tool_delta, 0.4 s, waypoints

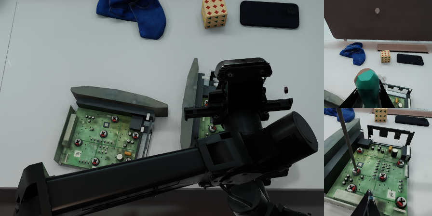R 140 791 223, -13 44 89, 99 1 14, 0. L 102 585 298, -9 29 95, 100 1 9, 20. Camera 847, -2 93 38, 100 2 0

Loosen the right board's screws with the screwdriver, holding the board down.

R489501500501496497500 L506499497501500501480
